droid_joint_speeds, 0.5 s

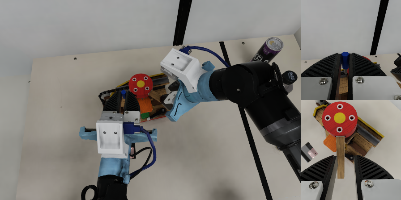R joints 16 85 -78 19 61 -36, 340 -114 213, 34 39 -85, 74 -68 -1, 25. L joints -72 90 -53 -83 -61 59, 323 2 255, 98 -15 -16, -15 -99 1, 11. Camera 121 -39 710, 38 -4 -92, -11 -99 0

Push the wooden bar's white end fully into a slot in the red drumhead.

[-0.72, -0.29, 0.51, 0.69, -0.05, -1.03, 0.54, 0.09, 0.35, -0.34, 0.09, 0.09, -0.02, 1.00]
